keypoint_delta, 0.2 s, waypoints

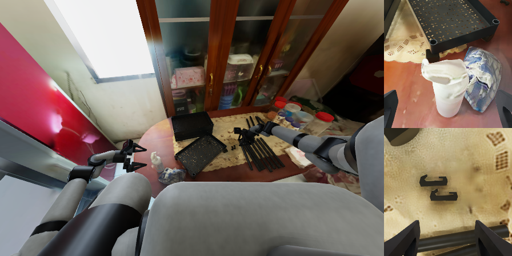R 345 626 465, -33 94 5, 15 0 99, 49. L -255 518 288, 83 50 25, 29 0 -96, 89. Base. Camera 691, 0 72 70, 100 0 0

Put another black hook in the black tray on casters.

R501504501499500496500500505 L500500500500500500500500500 B500500500
